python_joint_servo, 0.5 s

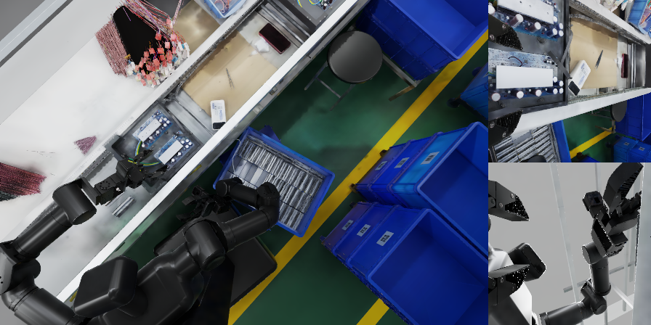R joints 25 -52 22 -106 -103 72 96, 148 -184 858, 31 46 83, -38 86 -34, 36. L joints 82 165 85 -102 96 36 4, 370 -238 824, 7 -76 -65, -99 -10 1, 48. Camera 70 -437 1828, 7 -6 -100, -63 -77 0
right.servo_j([0.434, -0.903, 0.392, -1.856, -1.801, 1.260, 1.676])
right.gripper.move(0.036)
left.servo_j([1.424, 2.878, 1.486, -1.789, 1.668, 0.632, 0.062])
left.gripper.move(0.048)

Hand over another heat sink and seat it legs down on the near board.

right.gripper.move(0.037)
left.servo_j([1.417, 2.872, 1.491, -1.792, 1.670, 0.634, 0.067])
